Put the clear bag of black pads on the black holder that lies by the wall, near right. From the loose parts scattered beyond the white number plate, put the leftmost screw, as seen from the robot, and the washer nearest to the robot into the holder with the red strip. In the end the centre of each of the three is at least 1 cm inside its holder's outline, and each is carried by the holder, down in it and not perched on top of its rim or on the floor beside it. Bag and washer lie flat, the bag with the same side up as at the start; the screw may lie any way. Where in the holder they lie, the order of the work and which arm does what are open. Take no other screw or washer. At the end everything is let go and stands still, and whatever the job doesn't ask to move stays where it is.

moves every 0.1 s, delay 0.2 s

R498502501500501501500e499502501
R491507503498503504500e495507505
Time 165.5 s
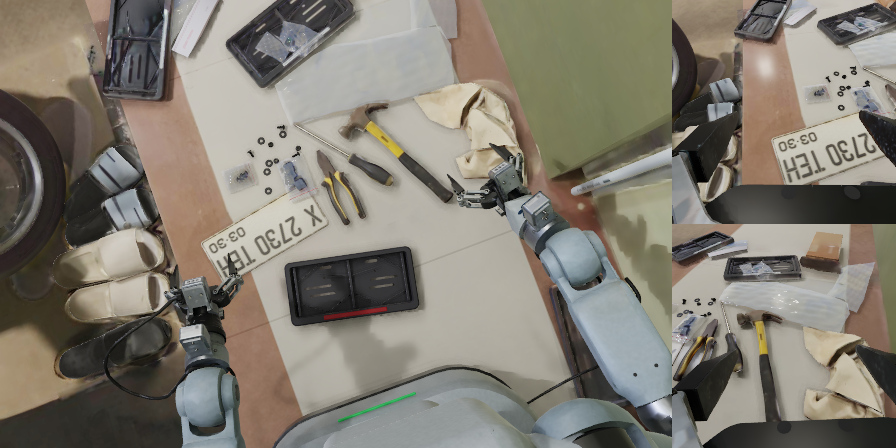C584 R559803316453556568581496559102e630739186 L429806265480558579597500524102e458751117

R481515506496505507500e489514510
R469522509493507510500e484520517
R457530509491509512500e479524523
R444535509489509513500e473527529
R431540505486508513500e468529536
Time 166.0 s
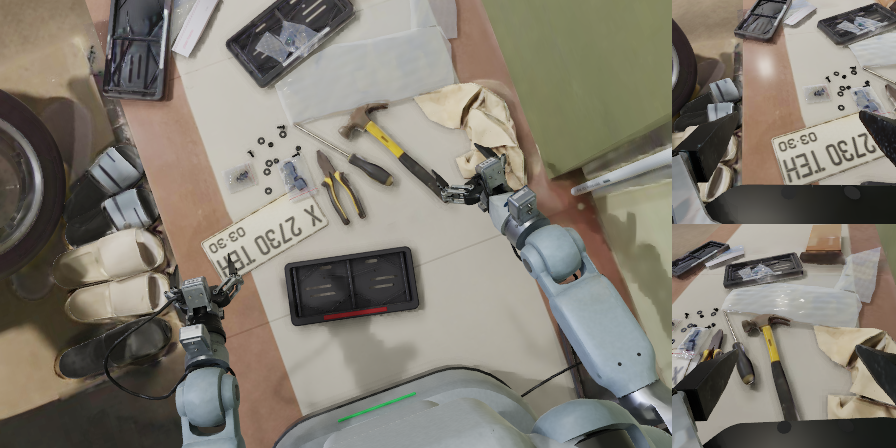C584 R548811320453556569586512549102e624745192 L429806265480558579597500524102e458751117

R420541502484506511500e463528543
R410540497483504508500e459525549
R405537491482501505500e456520554
R404534485482498501500e454514558
R411530481484496497500e452507561
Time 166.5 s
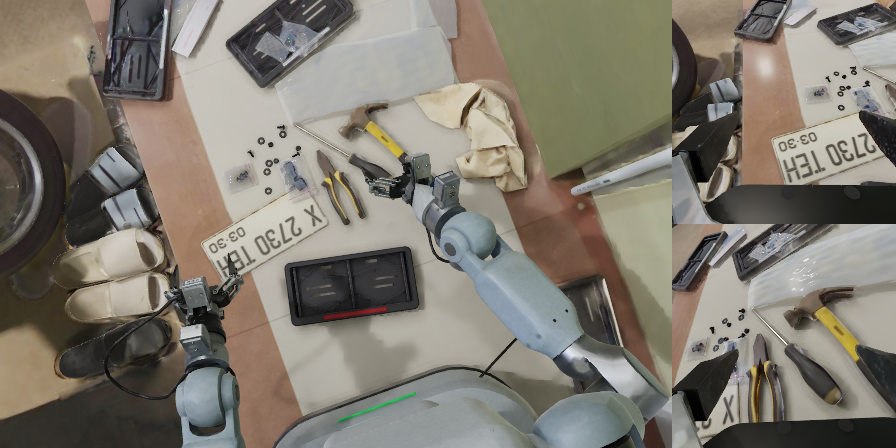C584 R508831318450566556587539531102e605757213 L429806265480558579597500524102e458751117

R420525479486494493500e452500561
R436521481489493488500e452492560
R452515487492492485500e453486558
R469511495495493483500e457480554
R485506504498494481500e460476549
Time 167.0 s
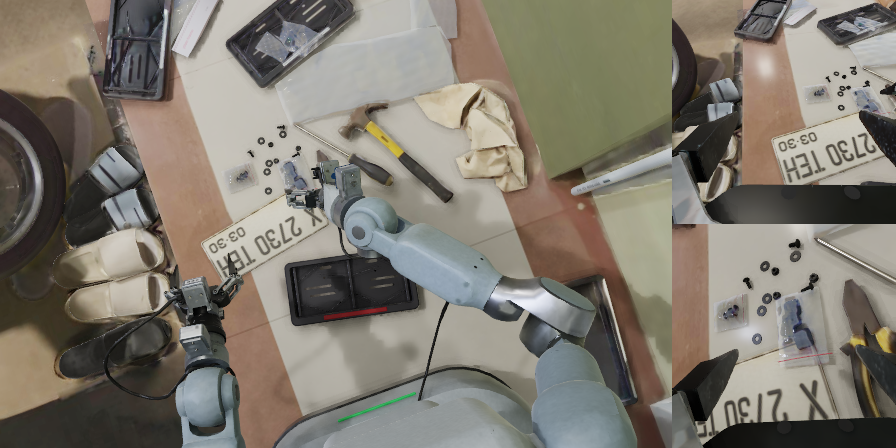C584 R472844307458584533590534528102e582757240 L429806265480558579597500524102e458751117

R496501511501495481500e465475542
R503497517503496483500e471475535
R508495519503497486500e477478527
R509494517503498489500e484483520
R506496512502499494500e491489512
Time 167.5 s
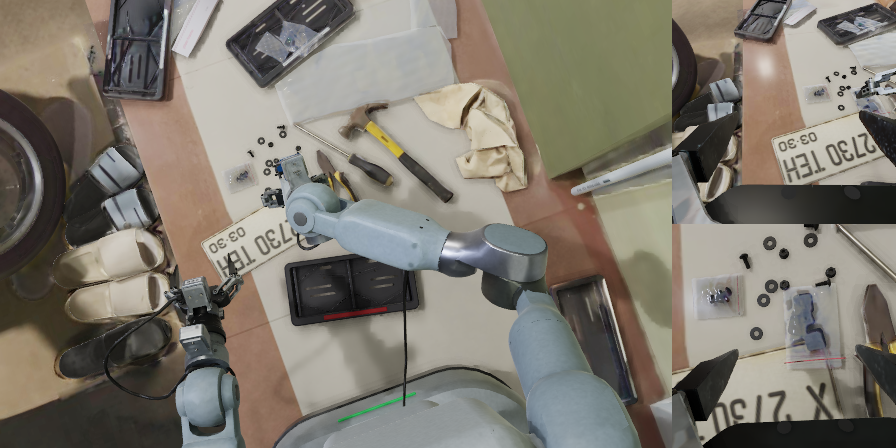C584 R470844311484594531594504535102e565746259 L429806265480558579597500524102e458751117

R502498505e496495505
R501500502
hold
hold
hold
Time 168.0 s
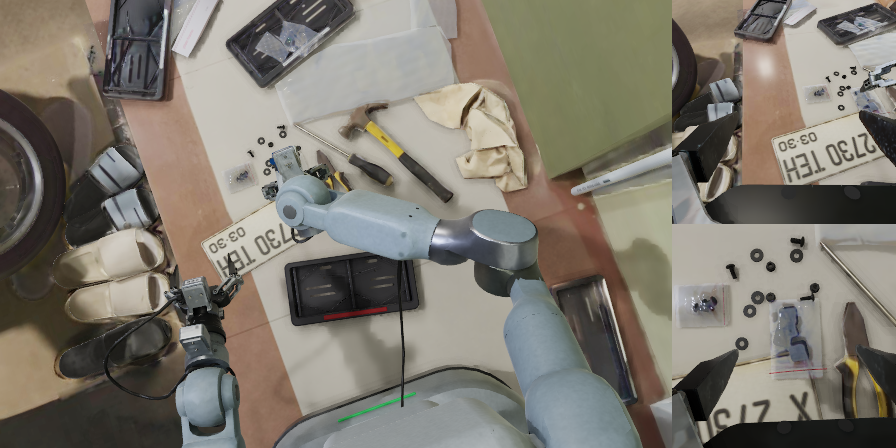C584 R471843313487594532594501535102e562743263 L429806265480558579597500524102e458751117

hold
R501512502500501500482
R502521503500501500482
R505520503500501499486
R505518502
R502516501e492496503
R503515500e492495504
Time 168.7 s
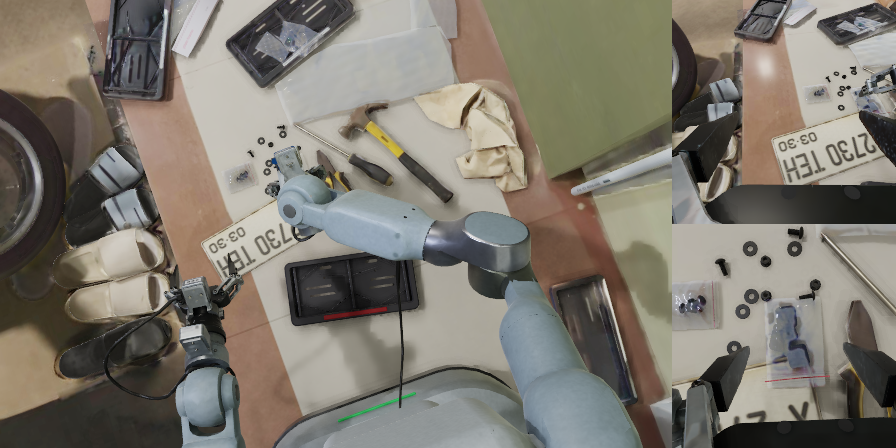C584 R471851314487594532594501534084e559743262 L429806265480558579597500524102e458751117

R504511503
R502507503
R501507501
R500508501
R501509500
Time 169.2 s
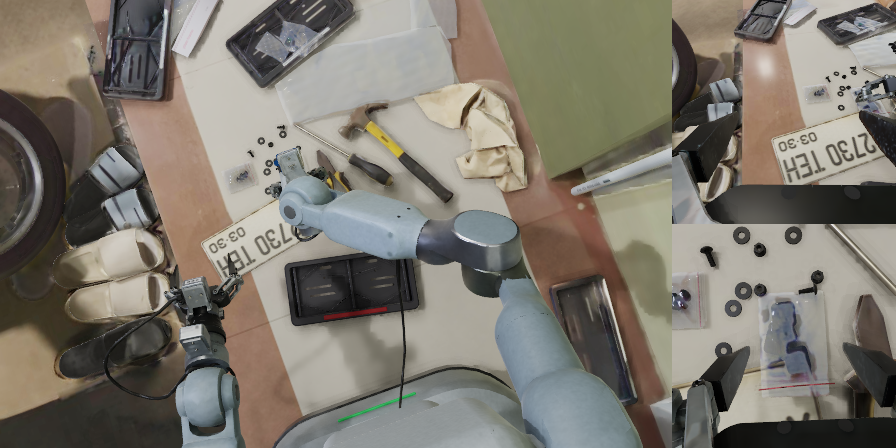C584 R472855315487594532594501534084e556743262 L429806265480558579597500524102e458751117

R502509499
R502507499e496497502
R501504499e497497503
R501500502
hold
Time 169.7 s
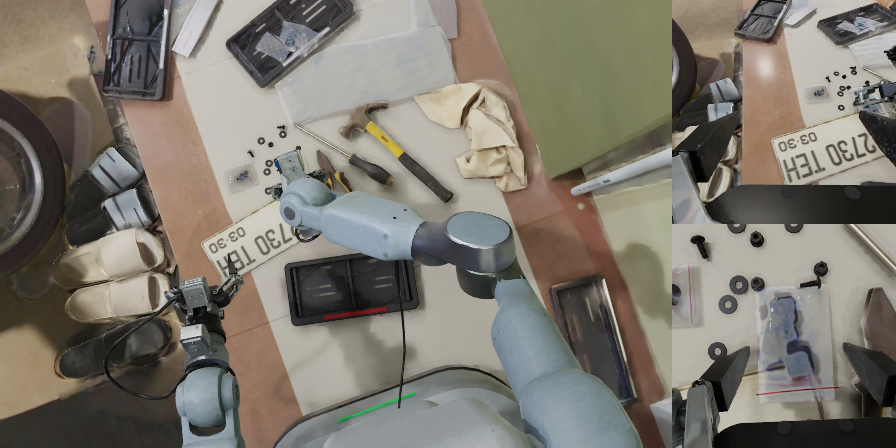C584 R472859314488594532594500534084e554743262 L429806265480558579597500524102e458751117

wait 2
R500500501500501500494
R500500501500501500494
R500500500500501500488
R500499500500500500488
R499499500500500500488
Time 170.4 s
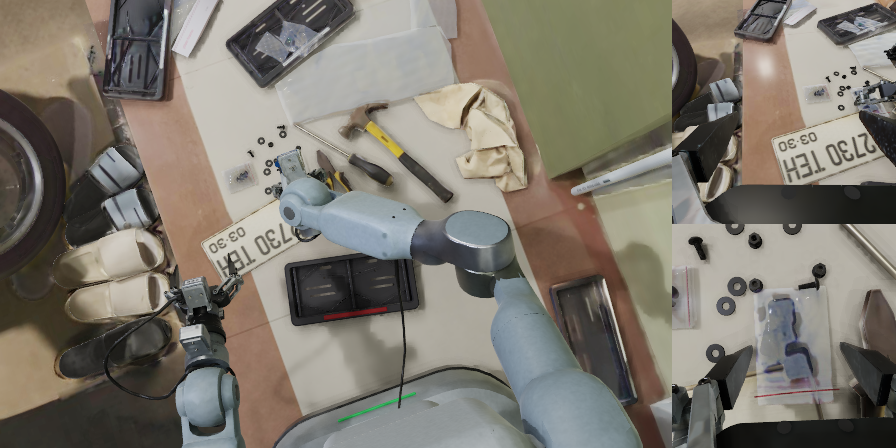C584 R472858315488594533594500534077e554742262 L429806265480558579597500524102e458751117

R499500499500500500488
R500500499500500500488
R500500500500500500488
R500500500500500500494
R500500500500500500494
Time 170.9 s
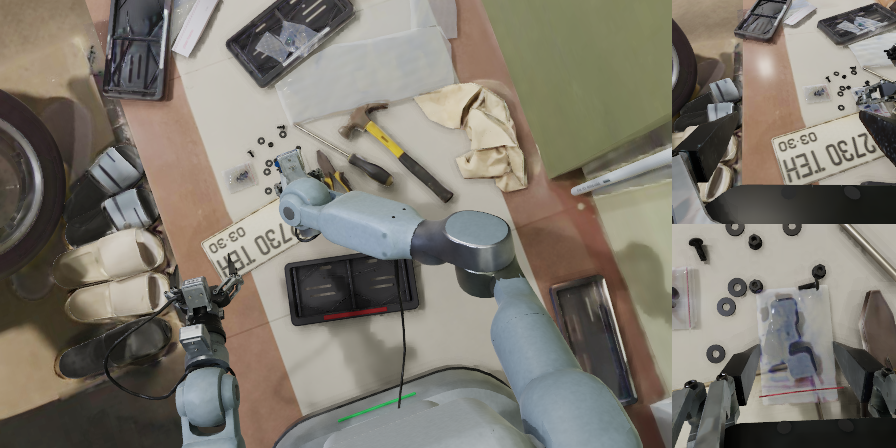C584 R472858315488594533594500534066e554742262 L429806265480558579597500524102e458751117

R500500500500500500494
R500500500500500500504
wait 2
R500491499
R501482497
R502468493
R503459489
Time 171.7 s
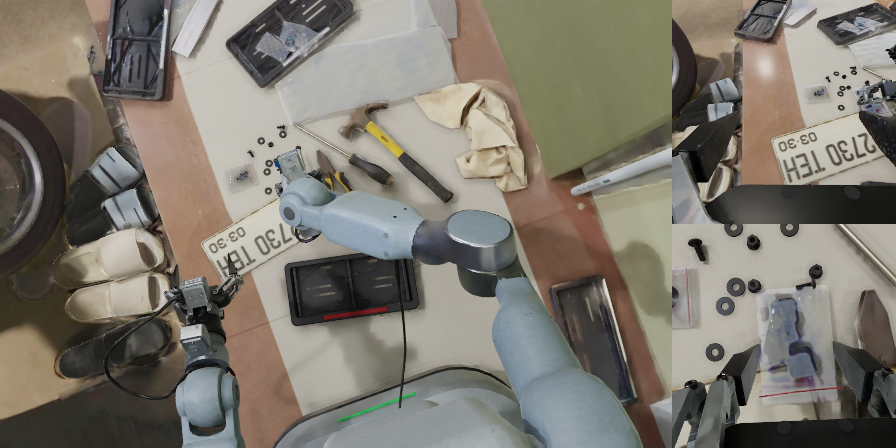C584 R473856315489594533594499533066e558742264 L429806265480558579597500524102e458751117

R508455483
R512456478
R517459474e540490507
R518461471e538489505
R519460471
